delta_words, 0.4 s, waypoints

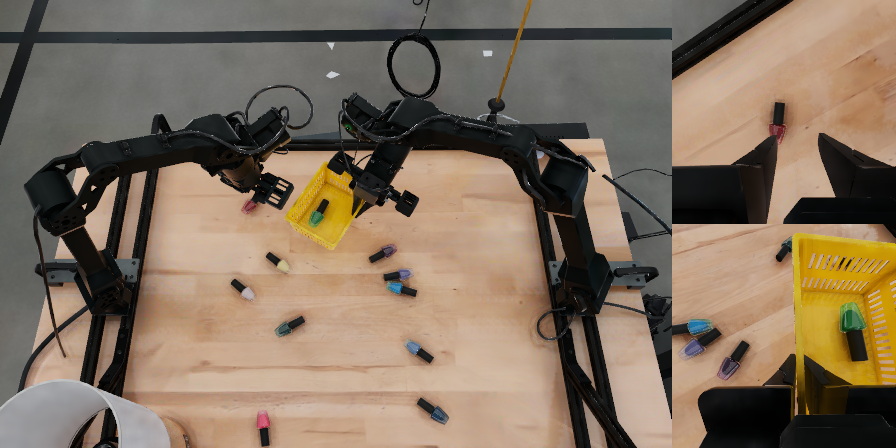R 31 923 446, -41 81 -42, -85 -17 51, 2. L -174 939 506, 7 98 19, 87 3 -50, 32. Camera 1034, -1 91 41, 100 1 0

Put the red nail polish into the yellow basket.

R right 0 tipaway 0 close 2 L left 26 down 23 away 1 tipnear 1 cw 1 tipright 1
